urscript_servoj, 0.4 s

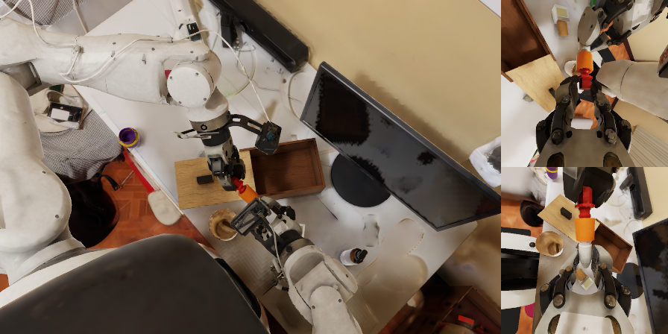R joints -43 -57 23 -113 -54 -27 41, 311 101 191, 9 81 -58, 96 7 25, 23. L joints 24 -17 -20 -115 -22 -12 -68, 286 177 234, -18 -61 -77, -61 -55 58, 20. Camera 200 -2 1041, 17 22 -96, 79 -61 0
servoj([-0.7437, -0.9941, 0.4035, -1.9771, -0.9379, -0.4656, 0.7125]) # right
rq_move(206) # right
servoj([0.4246, -0.2991, -0.3451, -2.0029, -0.3800, -0.2101, -1.1895]) # left
rq_move(213) # left

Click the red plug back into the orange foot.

servoj([-0.7438, -0.9942, 0.4036, -1.9770, -0.9379, -0.4664, 0.7133]) # right
rq_move(255) # right
servoj([0.4293, -0.3209, -0.3387, -1.9959, -0.3673, -0.1978, -1.1798]) # left
rq_move(255) # left
